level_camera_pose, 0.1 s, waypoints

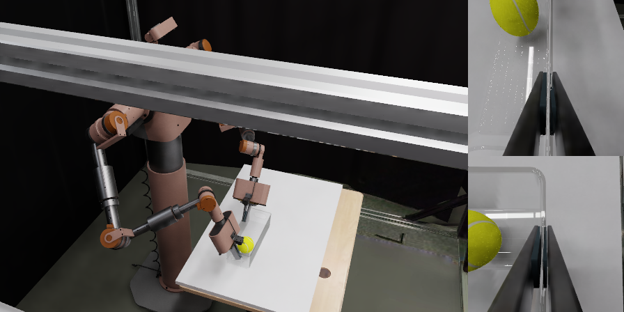R 13 1254 1170, 39 91 -15, -38 1 -92, 2. L 45 1254 1374, -23 76 -61, -92 3 38, 2. Camera 1328, 0 56 83, 100 0 0
R503814543539591485462501408002 L511814594477576439408503538002

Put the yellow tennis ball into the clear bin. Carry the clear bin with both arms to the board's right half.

R502818539539591484461500408000 L510818590478576439407504538000
